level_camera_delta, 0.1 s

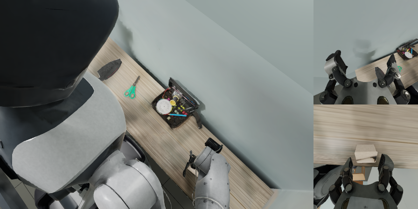R 184 939 47, 0 100 0, 77 0 -64, 79. L -286 638 714, 90 25 35, 36 1 -93, 121. Camera 994, 0 94 35, 100 0 0

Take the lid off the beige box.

R499502501500500500472
